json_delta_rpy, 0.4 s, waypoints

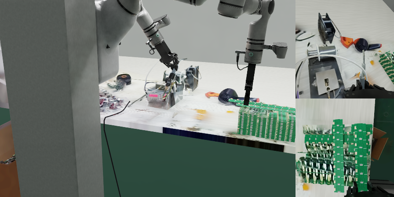R 212 -521 125, 0 6 -100, -100 -8 0, 30. L 382 -194 180, 31 -45 -84, -39 -86 32, 13. Camera -978 -641 487, 88 37 -30, 39 -92 0

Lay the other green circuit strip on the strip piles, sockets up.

{"right": {"position": {"x": 5.9, "y": -23.4, "z": -11.5}, "rotation": {"roll": -0.1, "pitch": -0.1, "yaw": -0.5}, "grip": 0.15}, "left": {"position": {"x": -4.4, "y": 2.3, "z": -6.9}, "rotation": {"roll": 0.8, "pitch": 0.6, "yaw": -0.3}, "grip": 0.00}}
